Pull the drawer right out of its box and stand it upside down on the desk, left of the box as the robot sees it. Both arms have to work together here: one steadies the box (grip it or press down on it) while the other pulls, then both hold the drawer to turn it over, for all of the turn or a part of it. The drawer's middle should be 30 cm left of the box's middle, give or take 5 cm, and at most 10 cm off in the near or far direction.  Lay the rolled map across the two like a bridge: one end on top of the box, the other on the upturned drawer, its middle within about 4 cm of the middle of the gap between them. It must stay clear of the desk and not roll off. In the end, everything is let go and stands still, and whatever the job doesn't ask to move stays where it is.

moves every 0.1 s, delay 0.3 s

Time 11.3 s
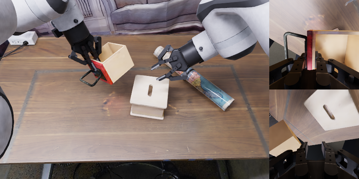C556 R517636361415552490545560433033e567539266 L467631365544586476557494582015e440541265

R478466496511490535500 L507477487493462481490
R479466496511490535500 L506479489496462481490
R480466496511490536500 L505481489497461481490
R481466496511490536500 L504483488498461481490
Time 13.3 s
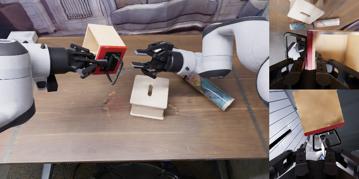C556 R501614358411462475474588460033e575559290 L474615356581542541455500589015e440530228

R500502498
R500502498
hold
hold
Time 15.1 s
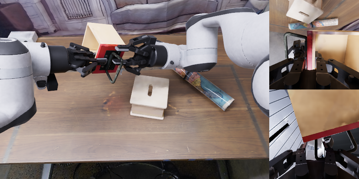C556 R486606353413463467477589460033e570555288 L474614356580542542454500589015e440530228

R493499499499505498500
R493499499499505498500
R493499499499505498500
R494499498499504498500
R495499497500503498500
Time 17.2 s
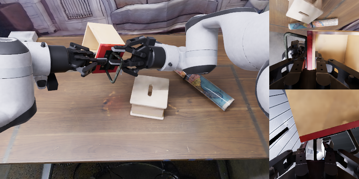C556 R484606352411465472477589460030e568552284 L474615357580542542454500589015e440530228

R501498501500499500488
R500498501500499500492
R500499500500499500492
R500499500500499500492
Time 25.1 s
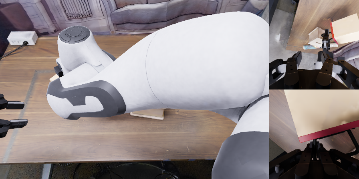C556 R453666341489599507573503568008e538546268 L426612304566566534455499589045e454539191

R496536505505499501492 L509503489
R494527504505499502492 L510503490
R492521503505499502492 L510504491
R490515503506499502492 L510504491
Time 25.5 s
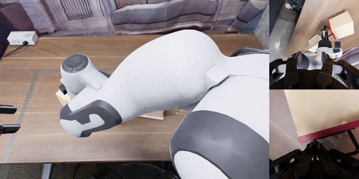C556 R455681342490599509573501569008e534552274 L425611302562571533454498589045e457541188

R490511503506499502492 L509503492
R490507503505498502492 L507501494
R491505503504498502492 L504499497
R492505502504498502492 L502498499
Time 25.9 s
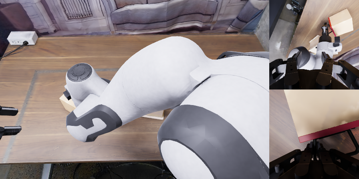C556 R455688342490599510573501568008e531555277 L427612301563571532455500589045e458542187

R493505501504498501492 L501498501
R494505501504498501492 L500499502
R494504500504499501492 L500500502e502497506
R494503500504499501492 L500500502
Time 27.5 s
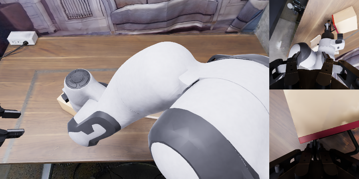C556 R452690343489598513572499569008e529557278 L428612300563571532454500589045e460542187

R502501499
R502500499
R502500499
R502500499
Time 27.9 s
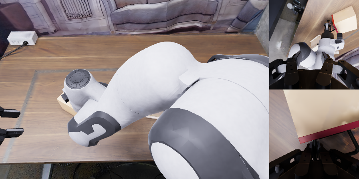C556 R452690343489598513572499569008e529557278 L428612300563571532455500589045e460542187

R502500499499500500519
R502500499499500500519
R502500499499500500519
R501499500500500500510
R499497501
R498496501
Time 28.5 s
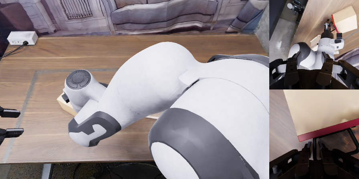C556 R453691342489599513572499569026e529557278 L428612300563571532455500589045e460542187

R498496501
R498497501
R498497501
R498497500
R499497500
R499497500
R499498500
hold
R501494499
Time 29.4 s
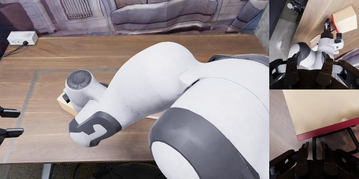C556 R452690342488598513572499569027e529557278 L428612300563571532455500589045e460542187

R502489498
R504475496
R507464494
R520450495
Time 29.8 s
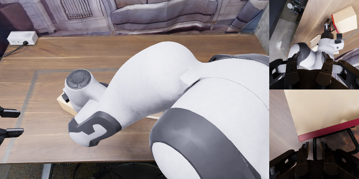C556 R452688343488598514572499569027e530555277 L428612300563571532455500589045e460542187

R533440495
R556440504
R574443511
R586449517497500498500
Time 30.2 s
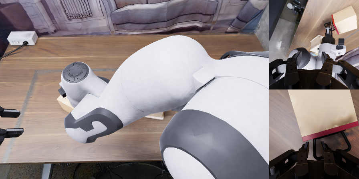C556 R452677344487598515572499569027e535551273 L428612300563571532455500589045e460542187

R591455518497501499500
R590462518
R589468518
R588478518
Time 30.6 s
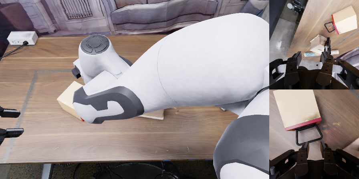C556 R473660353488598515573499568027e546542266 L428612300563571532455500589045e460542187

R588486520
R589496522497500499500
R588503523
R587511524
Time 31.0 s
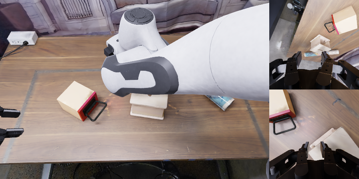C556 R500650364488598515574498568027e554538261 L428612300563571532455500589045e460542187

R584516526497500501500
R582523529497500502500
R580528533497500502500
R579531537497500502500
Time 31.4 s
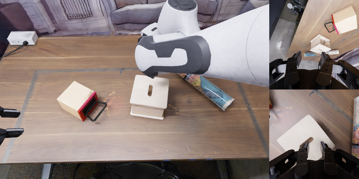C556 R528651373490598516574497567027e560538262 L428612300563571532455500589045e460542187

R578533540498500502500
R570531538498500503500
R563529536498500503500
R549525531498499503500
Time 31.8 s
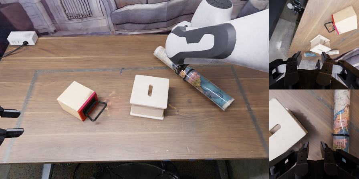C556 R554657382491598515575497566027e566541269 L428612300563571532455500589045e460542187

R538521526498499503500
R524516520498499503500
R515512515498499502500
R507508510498499502500
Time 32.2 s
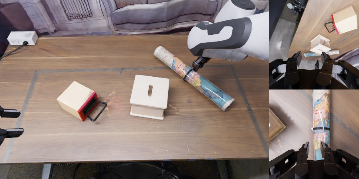C556 R573664392491598515576497565027e572547278 L428612300563571532455500589045e460542187

R502506506498499502500
R500505504498499502500
R499504502498499502500
R499505502498499502500
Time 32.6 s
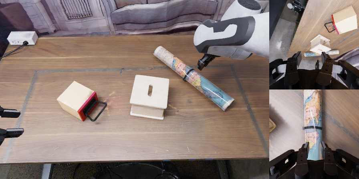C556 R576665394491598515576497565027e574549280 L428612300563571532455500589045e460542187

R499505501497499502500
R500505502
R500504502
R500502502
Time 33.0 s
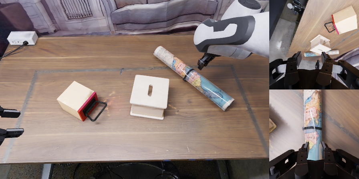C556 R576665394490598514576498565027e574550281 L428612300563571532455500589045e460542187

hold
hold
hold
hold
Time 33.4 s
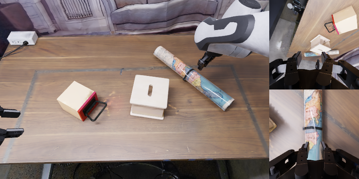C556 R576667395489599513575500566027e574551282 L428612300563571532455500589045e460542187

hold
hold
hold
hold
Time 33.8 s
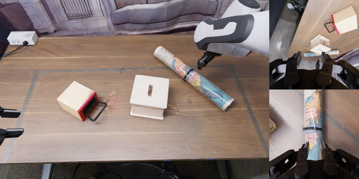C556 R576667395489599513575500566027e574551282 L428612300563571532455500589045e460542187

hold
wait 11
R499508499500500500540
R498514499500501500540
R497527501501501500540
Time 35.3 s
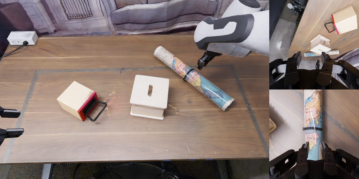C556 R576666395489599513575500566027e574551282 L428612300563571532455500589045e460542187

R496537504501501500540
R495548509502502500538
R495555513502502500529
R495555516503501500521
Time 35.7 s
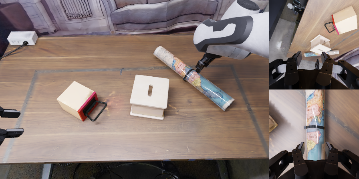C556 R575670393489599511575501566056e574552284 L428612300563571532455500589045e460542187

R496551517503501499512
R498542519503501499500
R499534520503501499500
R501526520503500499500
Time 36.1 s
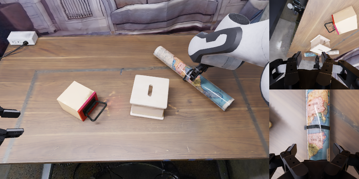C556 R573685392488599510576502565085e574557289 L428612300563571532455500589045e460542187

R501522519503500499500
R501518518503500499500
R501515517504500499500
R502512516504500499500
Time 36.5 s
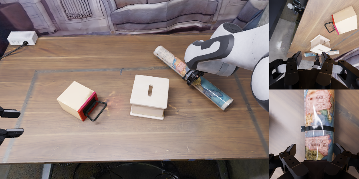C556 R573691393488599510576503565085e575561292 L428612300563571532455500589045e460542187

R502509516503500499500
R502508515503500499500
R502507515503500499500
R501508514503500499500
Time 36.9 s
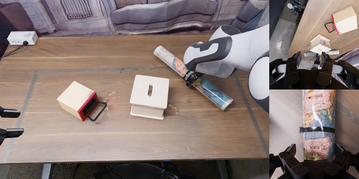C556 R573693394488599510576502565085e575563293 L428612300563571532455500589045e460542187

R501508512
R501507509
R500504505
R500501503
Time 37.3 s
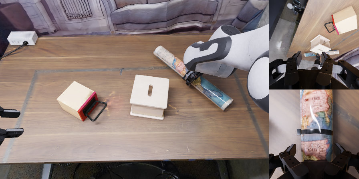C556 R573694396488599512576501565085e575564294 L428612300563571532455500589045e460542187

R499498501
R499497499
R500497498
R500498497
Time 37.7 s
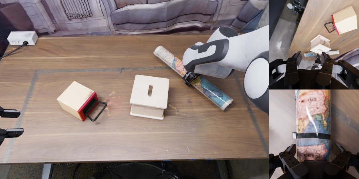C556 R573696398489598513576500565085e575566296 L428612300563571532455500589045e460542187

R501498497
R501498497
R501498497
R501498497
R501498497
R500498497
R500498497
R499498497
R499499497
R499499497
R500500497
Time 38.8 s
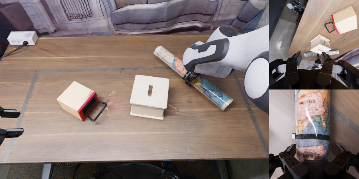C556 R573695398489598514576500565085e575566295 L428612300563571532455500589045e460542187

hold
hold
hold
hold
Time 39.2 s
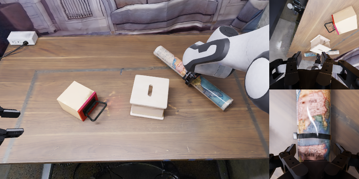C556 R573695397489598513576500565085e575565295 L428612300563571532455500589045e460542187

hold
R500500501500500500460
R500500501500500500460
R500500501500500500460
R500500501500500500460
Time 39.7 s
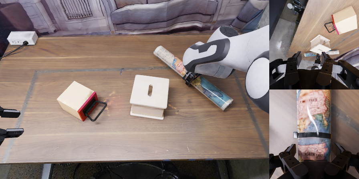C556 R573695397489598513576500565077e575565295 L428612300563571532455500589045e460542187

R500500501500500500460
R499501500500500500460
R499501500500500500460
R499501500500500500460
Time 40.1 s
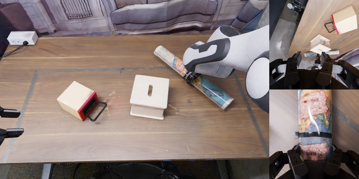C556 R573694398489598513576500565057e575565295 L428612300563571532455500589045e460542187

R500501500500500500460
hold
hold
hold
